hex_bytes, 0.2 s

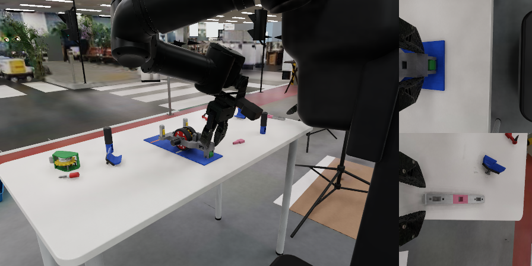R 459 359 1309, -56 71 42, 60 0 80, 40. L 38 350 848, -22 96 20, -68 0 -73, 40. Camera 403, 0 34 94, 100 0 0

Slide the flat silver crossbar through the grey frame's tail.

8007F68B28008008009428007FA7FF806801806FFF
